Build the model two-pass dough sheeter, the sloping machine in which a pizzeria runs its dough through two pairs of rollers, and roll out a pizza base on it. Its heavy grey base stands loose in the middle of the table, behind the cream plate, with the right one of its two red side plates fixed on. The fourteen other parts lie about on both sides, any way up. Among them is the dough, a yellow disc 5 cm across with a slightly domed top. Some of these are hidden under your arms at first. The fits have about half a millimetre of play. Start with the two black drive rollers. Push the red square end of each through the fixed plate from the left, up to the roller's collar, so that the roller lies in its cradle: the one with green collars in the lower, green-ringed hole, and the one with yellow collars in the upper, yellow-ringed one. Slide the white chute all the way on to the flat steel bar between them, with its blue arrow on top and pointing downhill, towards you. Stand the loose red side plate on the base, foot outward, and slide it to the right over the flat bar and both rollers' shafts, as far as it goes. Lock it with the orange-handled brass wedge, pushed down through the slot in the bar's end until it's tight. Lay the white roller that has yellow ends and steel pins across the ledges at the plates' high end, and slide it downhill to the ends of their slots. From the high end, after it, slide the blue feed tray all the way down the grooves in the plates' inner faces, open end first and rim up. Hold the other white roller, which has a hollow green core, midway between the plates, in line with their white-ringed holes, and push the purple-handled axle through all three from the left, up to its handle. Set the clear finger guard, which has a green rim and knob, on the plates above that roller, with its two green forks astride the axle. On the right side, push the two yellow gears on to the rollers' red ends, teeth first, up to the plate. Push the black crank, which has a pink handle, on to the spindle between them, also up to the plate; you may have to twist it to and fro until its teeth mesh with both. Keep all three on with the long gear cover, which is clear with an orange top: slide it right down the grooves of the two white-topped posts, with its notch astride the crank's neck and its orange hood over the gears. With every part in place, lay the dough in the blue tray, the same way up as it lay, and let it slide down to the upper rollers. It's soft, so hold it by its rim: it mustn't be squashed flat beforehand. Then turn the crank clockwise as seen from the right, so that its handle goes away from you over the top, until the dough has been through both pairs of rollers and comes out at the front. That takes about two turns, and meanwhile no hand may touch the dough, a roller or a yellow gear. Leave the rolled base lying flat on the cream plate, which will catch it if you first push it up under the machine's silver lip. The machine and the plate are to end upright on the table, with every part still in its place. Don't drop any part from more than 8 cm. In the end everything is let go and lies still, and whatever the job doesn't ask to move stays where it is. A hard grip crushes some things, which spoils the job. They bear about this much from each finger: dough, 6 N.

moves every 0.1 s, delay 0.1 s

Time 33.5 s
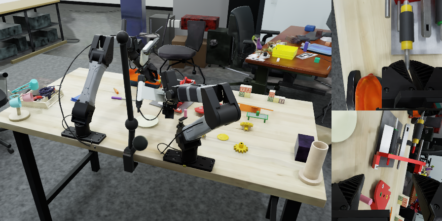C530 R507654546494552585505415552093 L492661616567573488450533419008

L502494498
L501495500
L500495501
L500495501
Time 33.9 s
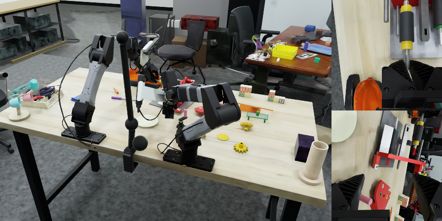C530 R507654546494552585505415552093 L493661615568572487450533419008

L499496501
L499496501
L499497501
hold
hold
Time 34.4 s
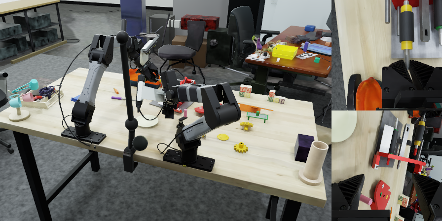C530 R507654546494552585505415552093 L493660615569572488451534420008

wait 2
L501503500
L503505499
L504507497500500502492
L505508496
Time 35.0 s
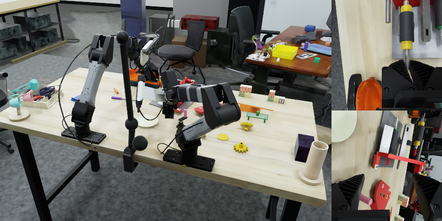C530 R507654546494552585505415552093 L493661615569572488451534420009

L505508496
L504508497
L501505498
L500502499
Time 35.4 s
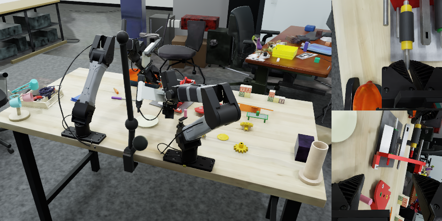C530 R507654546494552585505415552093 L495663614568572488450533420009

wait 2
L501501500
L502501500
L503501499
L503501499
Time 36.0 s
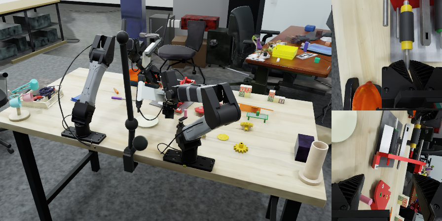C530 R507654546494552585505415552093 L495663614568572488451533420009

L503501499
L502501499
L502501499
L502501499501500501492
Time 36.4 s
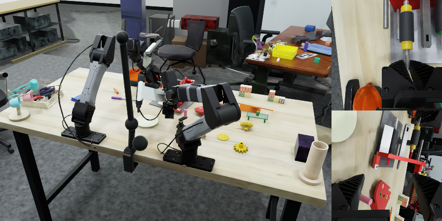C530 R507654546494552585505415552093 L496663613568573488450533420009

L504501497
L505501496
L506501495
L506502495
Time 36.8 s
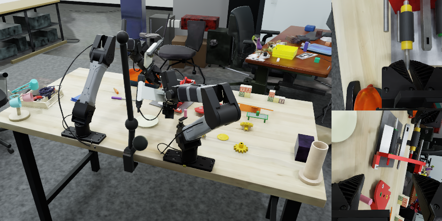C530 R507654546494552585505415552093 L498663612568573489450534420009

L506502495
L506502495
L505502496
L505502496
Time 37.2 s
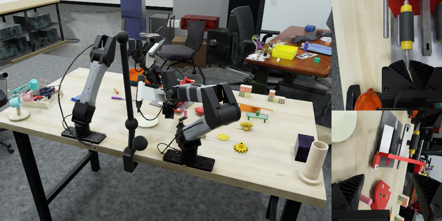C530 R507654546494552585505415552093 L500663611568573489450534420009

L505502496
L504502497
L504501497
L505501496
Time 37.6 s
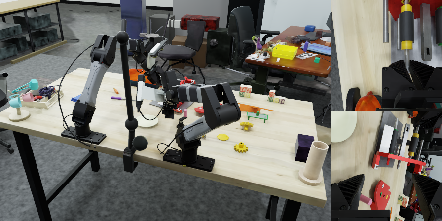C530 R507654546494552585505415552093 L502663610567573489450534420009

L504501497
L505501496
L506501496
L505501496
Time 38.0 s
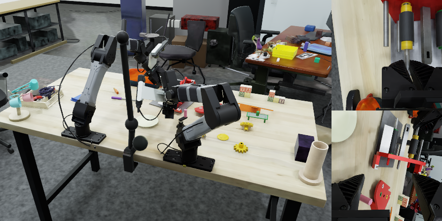C530 R507654546494552585505415552093 L504663609567573489450534420009

L505501496
L506501495
L506501495
L506502495
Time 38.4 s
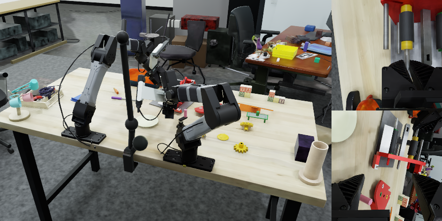C530 R507654546494552585505415552093 L504662608567574490450534420009

L506502496
L506502496
L506502496
L506502496
L506502496
L506502496
L506502496
L506502496499501500514
L506502496499501500514
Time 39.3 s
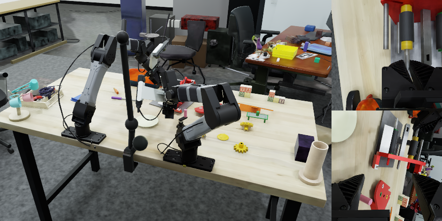C530 R507654546494552585505415552093 L504662608567574490451534420010

L505502496499501500511
L498502503
L496502505
L496502505
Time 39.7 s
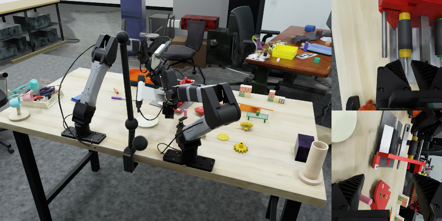C530 R507654546494552585505415552093 L507662606567574489449534421021

L486490509500499499500
L476478513501498499500
L462478511503497502500
L455480507506496506500
L444484497511495512500
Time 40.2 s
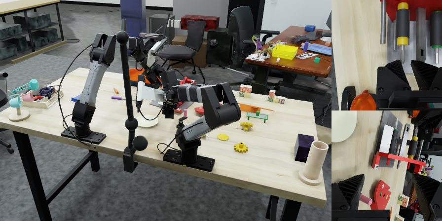C530 R507654546494552585505415552093 L497659608566575489452530417021

L434492491515493517500
L421500487514492523500
L414506486513490528500
L410510486512490530511
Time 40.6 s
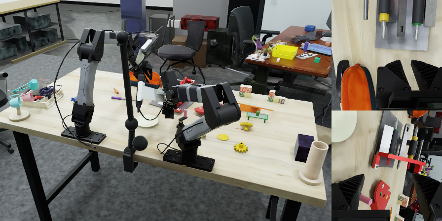C530 R507654546494552585505415552093 L477655602553585503454531417021

L410511486511491532511
L410510487510492532505
L409509487509492533500
L408508487507493534500
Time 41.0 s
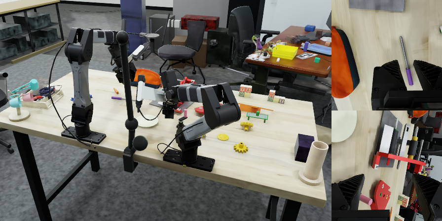C530 R507654546494552585505415552093 L452656597527595515454526415031

L407507486505493534500
L408507485503494534500
L409506484501495534500
L416505484499496531500
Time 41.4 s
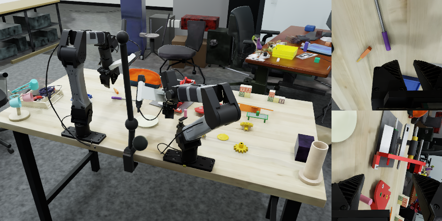C530 R507654546494552585505415552093 L426658592498598519455516412031

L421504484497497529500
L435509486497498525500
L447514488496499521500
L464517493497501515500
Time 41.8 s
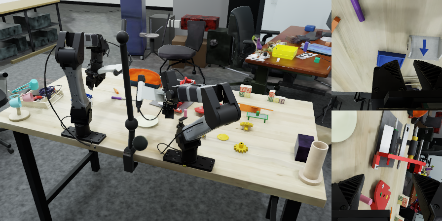C530 R507654546494552585505415552093 L408661588478596517457506410031

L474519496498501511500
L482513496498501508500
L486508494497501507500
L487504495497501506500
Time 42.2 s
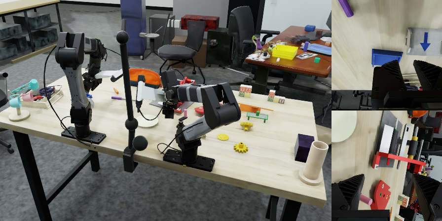C530 R507654546494552585505415552093 L404664588474595517456504410031

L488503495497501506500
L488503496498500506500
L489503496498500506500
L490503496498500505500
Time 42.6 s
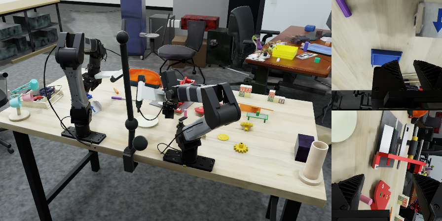C530 R507654546494552585505415552093 L403665588472595516456503410031

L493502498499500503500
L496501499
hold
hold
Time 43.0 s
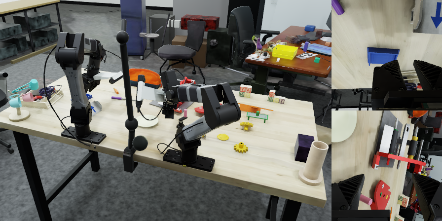C530 R507654546494552585505415552093 L401665587469594516456501410031

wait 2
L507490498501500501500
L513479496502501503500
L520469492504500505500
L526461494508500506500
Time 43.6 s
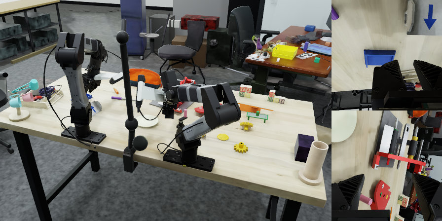C530 R507654546494552585505415552093 L404663584466593512453495412031

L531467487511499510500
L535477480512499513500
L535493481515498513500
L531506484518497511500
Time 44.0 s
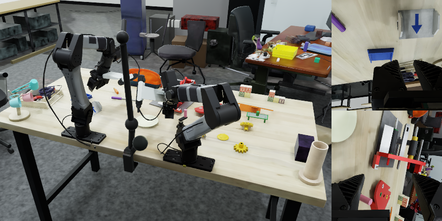C530 R507654546494552585505415552093 L416657577456588520447493416031

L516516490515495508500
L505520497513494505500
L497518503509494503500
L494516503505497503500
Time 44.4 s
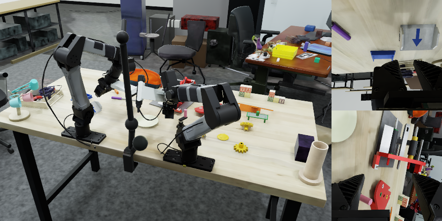C530 R507654546494552585505415552093 L420664574450581529449499414031

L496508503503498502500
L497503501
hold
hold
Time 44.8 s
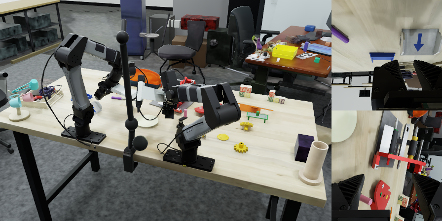C530 R507654546494552585505415552093 L419666575449580530449500414031

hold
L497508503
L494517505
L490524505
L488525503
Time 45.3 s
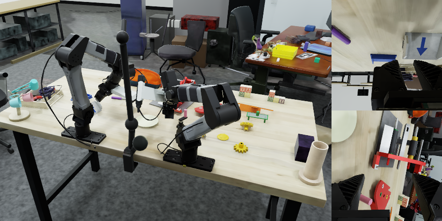C530 R507654546494552585505415552093 L418671576449580531452503413031

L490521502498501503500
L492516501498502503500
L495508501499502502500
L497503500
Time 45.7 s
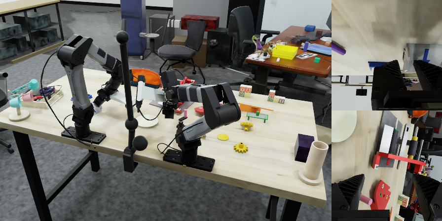C530 R507654546494552585505415552093 L416677577448580531452502412031

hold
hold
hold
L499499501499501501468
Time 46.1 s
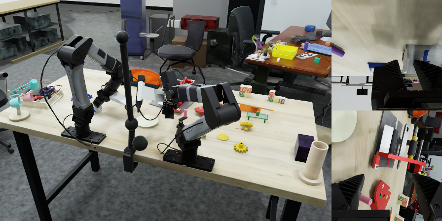C530 R507654546494552585505415552093 L416678577448580531451502413031

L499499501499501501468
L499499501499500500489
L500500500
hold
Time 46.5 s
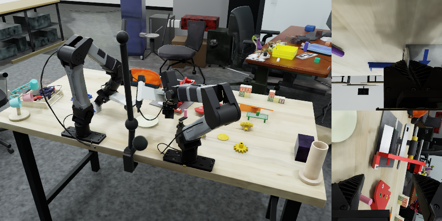C530 R507654546494552585505415552093 L415677577447579531451501413004

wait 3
L502500501
L502500501
L502500501
L502500501
L502499501
L502499501
L502499501
hold
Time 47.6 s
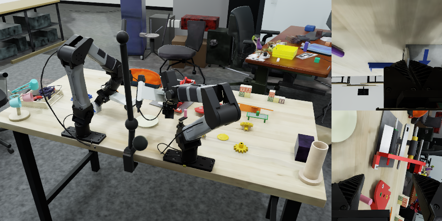C530 R507654546494552585505415552093 L415677577448580530451501413004

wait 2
L501485502
L501471503502500499497
L509465509507495492497
L516465514512490486497
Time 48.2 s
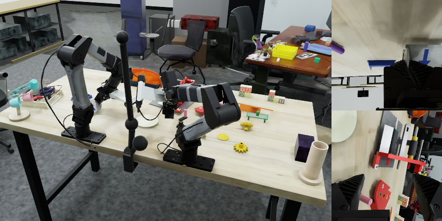C530 R507654546494552585505415552093 L416672577449581529451500413004

L524469521516483478497
L528471524519479473497
L530474526519476470497
L531476525519474468497
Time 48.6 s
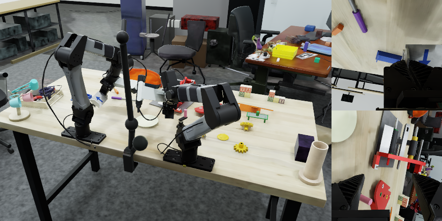C530 R507654546494552585505415552093 L425663585463586535470524408004

L533481526517473466497
L533485525515472466497
L534487526512473464497
L535489526511473463497
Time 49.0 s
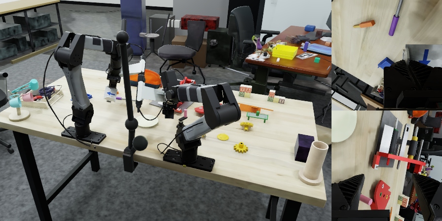C530 R507654546494552585505415552093 L435658595482588544507545411004

L535496524508474463497
L534502521505474463497
L534505522503475463497
L534506522502476462497
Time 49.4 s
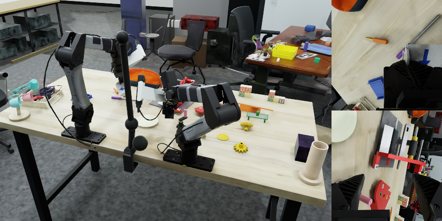C530 R507654546494552585505415552093 L447656605504585552546545423004

L534511521500478461497
L532516519497479461497
L531521514494482463497
L531522511492484465497
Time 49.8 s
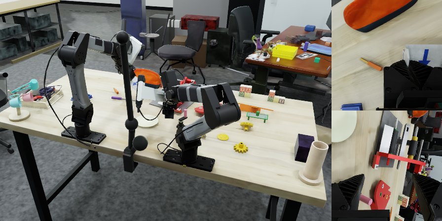C530 R507654546494552585505415552093 L458656616526575561575524438004

L532521501492488473497
L533520493492491480497
L529517486493494488497
L529515482495497493497
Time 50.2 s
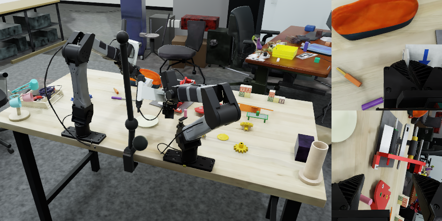C530 R507654546494552585505415552093 L468660618537570561584503446004

L520513484496498497497
L514512488497498499497
L505511492498498500497
L501509495
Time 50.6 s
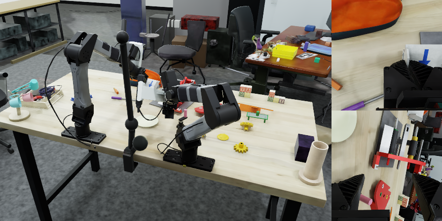C530 R507654546494552585505415552093 L475661614540571558584498446004

L499508496
L498508496
L498508496
L498508496
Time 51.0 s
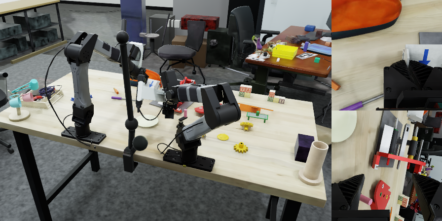C530 R507654546494552585505415552093 L475661614540570559584497446004

L499507496
L500504498
hold
hold
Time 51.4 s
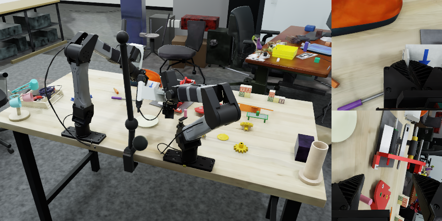C530 R507654546494552585505415552093 L475663613539571559585498447004

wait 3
L502500498
L504499497500500501497
L505499496
L505499497501500501497
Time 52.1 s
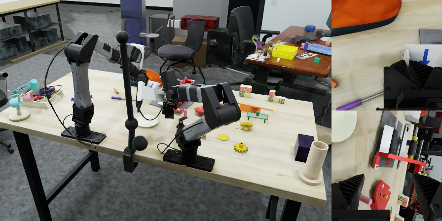C530 R507654546494552585505415552093 L476663612539571559584499446004

L502499499
hold
hold
hold
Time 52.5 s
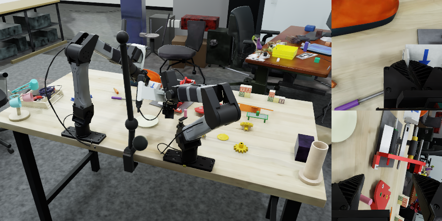C530 R507654546494552585505415552093 L477663612538571559584499446004

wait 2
L501499499
L503499498
L504499497
L505499497
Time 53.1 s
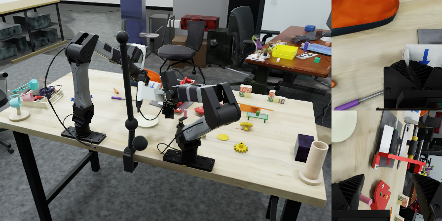C530 R507654546494552585505415552093 L477663611538571559585500447004

L505499497
L505499497
L506499496
L506499497
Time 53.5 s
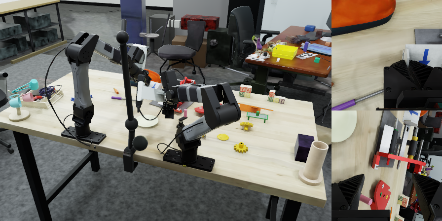C530 R507654546494552585505415552093 L479663610538571559584500446004

L505499497
L505499497
L504499498
L503499499
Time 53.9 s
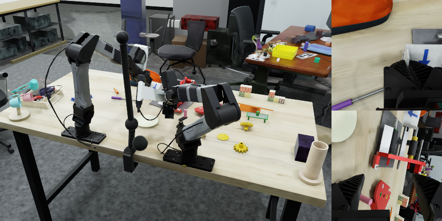C530 R507654546494552585505415552093 L480663609538571560585500447004

hold
hold
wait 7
L501498500
hold
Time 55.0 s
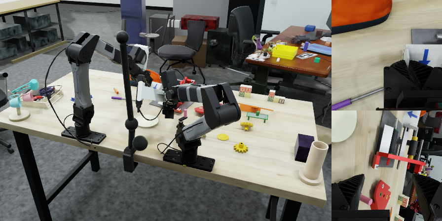C530 R507654546494552585505415552093 L481663609538571560585500447004

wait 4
L503499499
L505498497501500499497
L505499497
L506499496
L507499496
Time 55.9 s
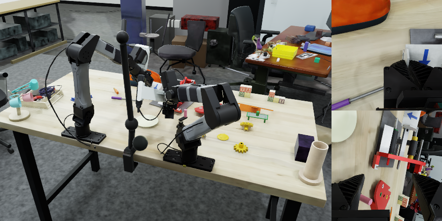C530 R507654546494552585505415552093 L482663608537571560585501447004

L506499496
L506499496501500498497
L507499495
L507500495
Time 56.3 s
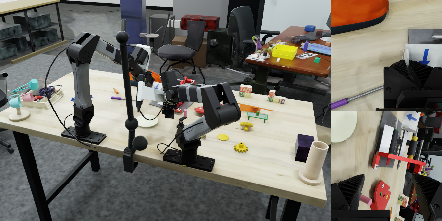C530 R507654546494552585505415552093 L483663607537570561585501447004

L507500495
L508499494501499497497
L508499493
L510500492501500497497
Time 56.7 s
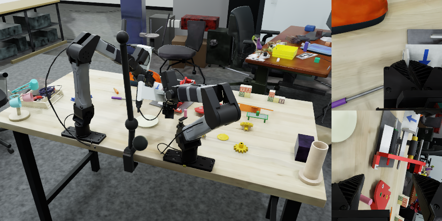C530 R507654546494552585505415552093 L484662607535570562586503448004

L513500490501500496497
L513500490500501496497
L515500490499502496514
L500500500500500500505
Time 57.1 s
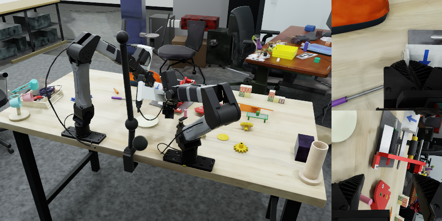C530 R507654546494552585505415552093 L484662607534569564586504450006

hold
L499499501
L500499501
hold
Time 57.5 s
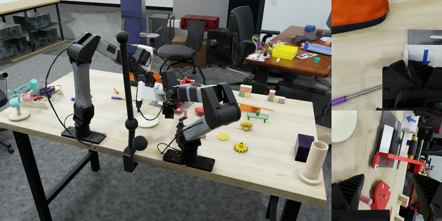C530 R507654546494552585505415552093 L484663607533569564587504450007

L502500500499501498500
L504500499497502497500
L506501498496503496500
L507502497495503495500
L508502496497502496500
